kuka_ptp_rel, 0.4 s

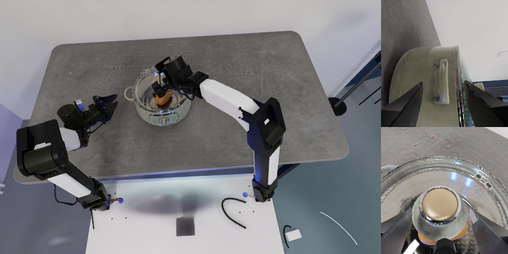R joints 42 108 92 -22 1 0, 412 57 185, 58 50 -64, 65 -76 -1, 63. L joints 16 94 28 53 56 -70, 380 256 124, 75 -65 -16, 3 -20 98, 45. Camera -148 -31 867, 46 -1 -89, -5 -100 -1

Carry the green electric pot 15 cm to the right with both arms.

R: PTP_REL {A1 -11.86, A2 -11.58, A3 -19.71, A4 14.63, A5 -16.53, A6 17.24}
R: GRIP(63.6)
L: GRIP(43.5)
